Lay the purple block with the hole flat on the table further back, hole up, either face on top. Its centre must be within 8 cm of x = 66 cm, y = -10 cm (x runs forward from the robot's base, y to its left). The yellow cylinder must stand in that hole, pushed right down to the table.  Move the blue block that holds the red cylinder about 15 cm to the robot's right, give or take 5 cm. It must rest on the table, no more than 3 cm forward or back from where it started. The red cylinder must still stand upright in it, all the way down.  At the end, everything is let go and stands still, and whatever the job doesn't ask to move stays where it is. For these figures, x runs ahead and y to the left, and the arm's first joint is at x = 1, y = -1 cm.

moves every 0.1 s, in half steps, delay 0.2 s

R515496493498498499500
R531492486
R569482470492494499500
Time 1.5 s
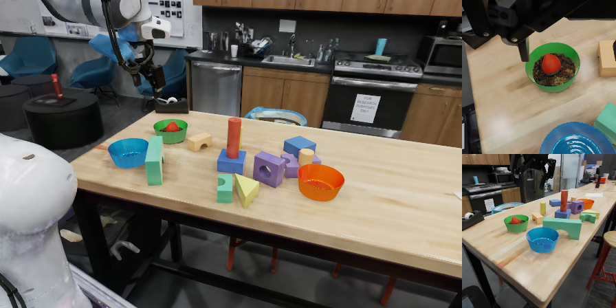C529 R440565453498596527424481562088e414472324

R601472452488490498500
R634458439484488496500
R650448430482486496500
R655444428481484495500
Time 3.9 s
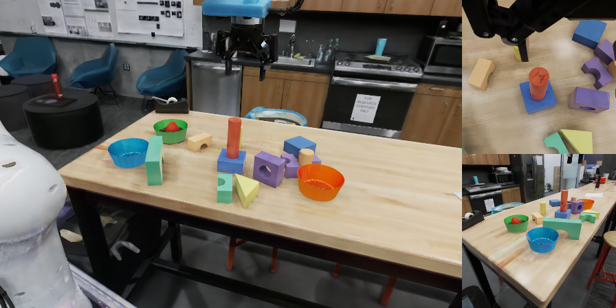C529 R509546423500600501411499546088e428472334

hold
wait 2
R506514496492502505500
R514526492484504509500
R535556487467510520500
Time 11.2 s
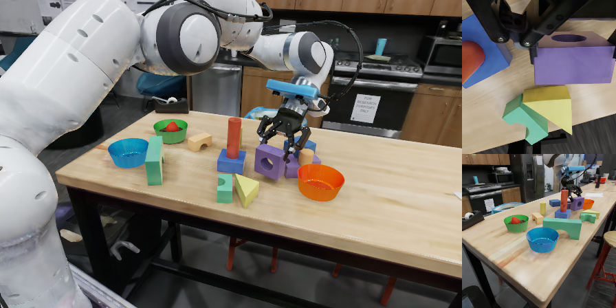C529 R529592414457571444421500561071e471517380

R485388591545486487490
R480438604559482486490
R480474612568478483490
R475494591573478482490
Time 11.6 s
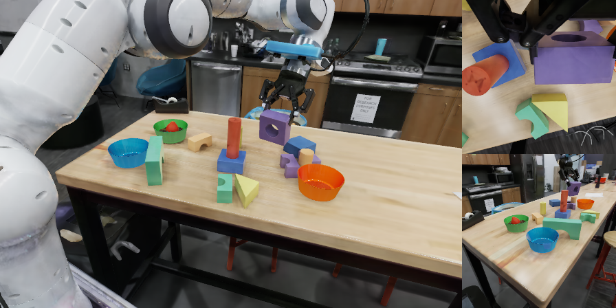C529 R531571424467583455417497555071e468509377

R467500567575478483490
R458498544577478482490
R451496529577476482490
R445498520577476482490
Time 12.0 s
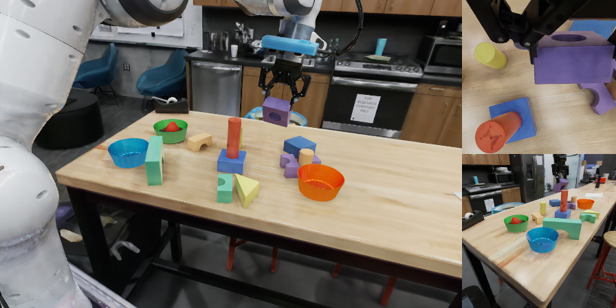C529 R535570443484598485409491541071e460496370

R445502516577476482490
R449502517578476480490
R455502517577476477490
R461514513570480479490
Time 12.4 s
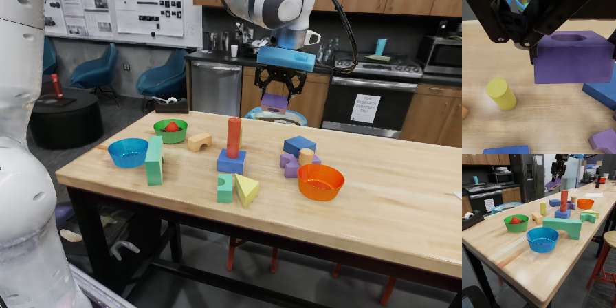C529 R534569453495597524403490523071e450484358

R467526509561484480490
R473546503547488483490
R479558499535492487490
R482576497525494490490
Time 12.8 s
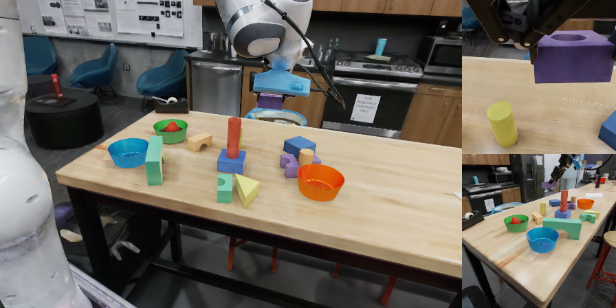C529 R531571458500582557400495508071e445479352

R487592500519496494490
R492608499512498496490
R496616500507500498490
R498608499
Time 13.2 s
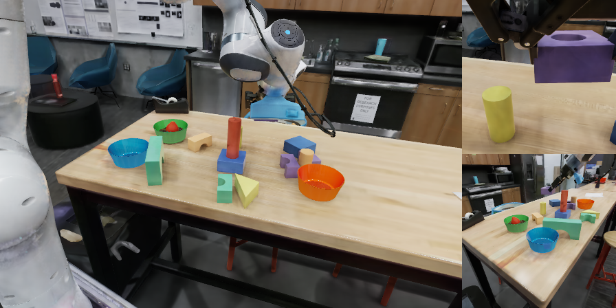C529 R529582459501574567400499503071e447481354

R497594501
R501576503504504500490
R504566506506506500490
R506550507506506500490
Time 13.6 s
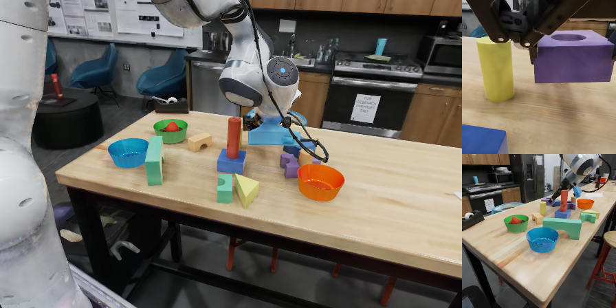C529 R528599458501573568400500501071e453485359

R506540507504504501490
R506522507
R504508506504506501490
R502500505504506500490
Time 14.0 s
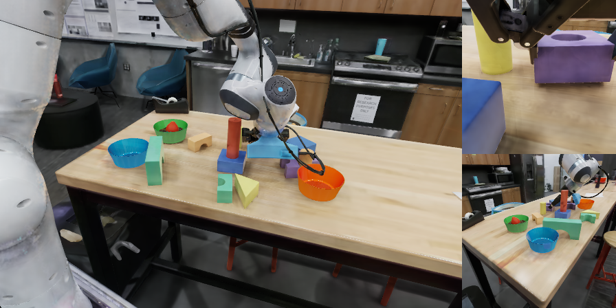C529 R528608458501573568400500501071e456488361

R501498503504506500490
R501498503504504501490
R499500502504504501490
hold
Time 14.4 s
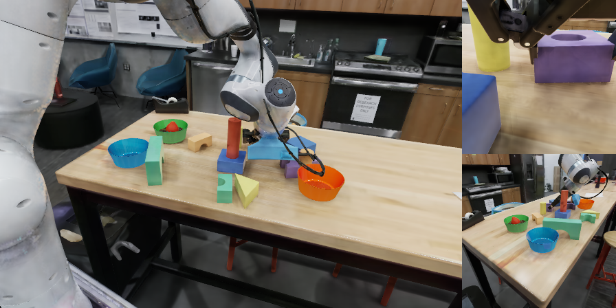C529 R529608459501573569400500502071e457489362

hold
hold
hold
hold
